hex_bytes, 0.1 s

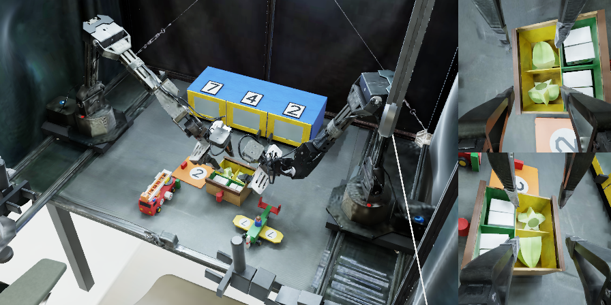R 49 994 1001, -63 52 58, 47 -33 82, 53. L -6 997 1033, 60 80 -6, -50 31 -81, 55. Camera 1076, 0 68 73, 100 0 0

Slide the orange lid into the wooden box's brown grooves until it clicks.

8378177BC8008008003B376981C7857A67A37DF310
